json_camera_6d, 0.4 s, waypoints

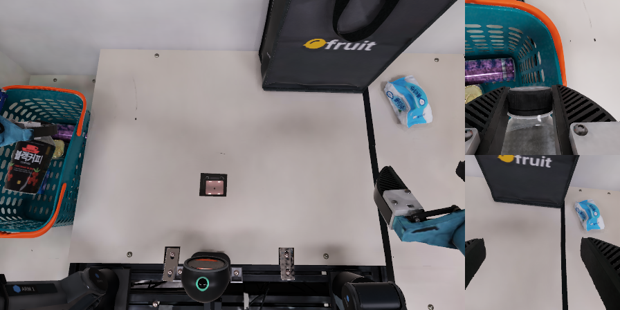R 275 27 389, 0 -57 82, 100 -8 -6, 94. L -443 -64 649, 34 -17 92, 94 14 -32, 38. Camera 860, 1 -26 -96
{"right": {"position": [0.275, 0.027, 0.389], "rotation": [-0.098, -0.820, -0.564, 0.995, -0.080, -0.056], "gripper": 0.094}, "left": {"position": [-0.443, -0.064, 0.649], "rotation": [0.071, -0.975, -0.209, 0.937, 0.137, -0.321], "gripper": 0.038}}

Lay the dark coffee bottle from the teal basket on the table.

{"right": {"position": [0.275, 0.027, 0.389], "rotation": [-0.098, -0.820, -0.564, 0.995, -0.080, -0.057], "gripper": 0.094}, "left": {"position": [-0.382, -0.078, 0.617], "rotation": [0.180, -0.958, -0.222, 0.927, 0.241, -0.289], "gripper": 0.000}}
